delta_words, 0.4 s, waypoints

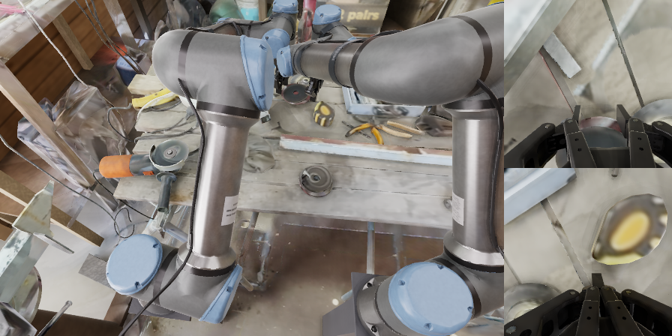R 188 726 780, 0 100 0, -54 0 -84, 0. L 76 729 852, 0 100 0, 53 0 85, 47. Camera 765, -5 83 55, 100 6 0

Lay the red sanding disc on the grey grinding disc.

R left 3 up 48 near 3 tipaway 0 L right 5 up 47 near 8 tipaway 0 close 1
